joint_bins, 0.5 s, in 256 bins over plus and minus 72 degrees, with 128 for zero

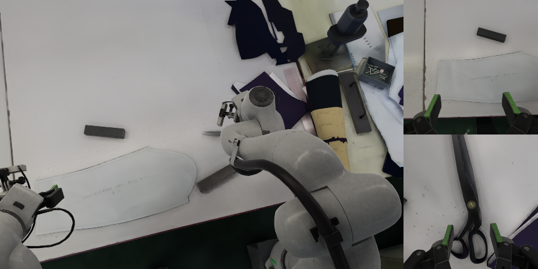R joints 29 11 -23 -143 9 152 -63, 467 -267 64, -1 -1 -100, 90 -44 -1, 58. L joints 5 -62 6 -161 2 127 10, 352 365 389, 47 2 -88, 0 -100 -2, 91. Camera 161 -23 1267, 27 -6 -96, -23 -97 0

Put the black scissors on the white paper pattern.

128 128 128 128 128 128 128 164 128 128 128 128 128 128 128 255
